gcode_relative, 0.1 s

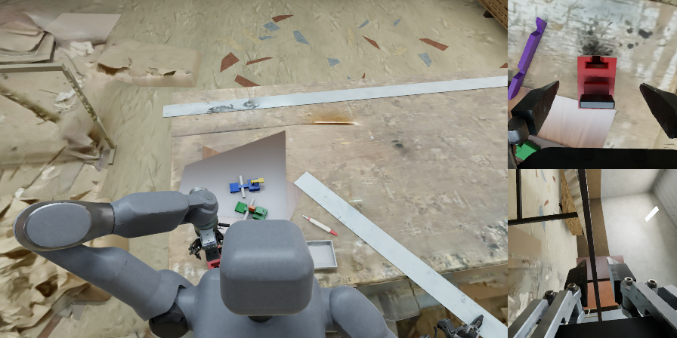R 25 -828 4, 60 -80 0, 0 0 100, 26. L 206 155 135, -15 -4 -99, -30 95 1, 88. Camera -113 31 1141, 57 -2 -82, 0 -100 2

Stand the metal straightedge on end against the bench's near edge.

T1 G91 G1 X10.9 Y10.3 Z0.0 A0.0 B0.0 C0.9 S26.1
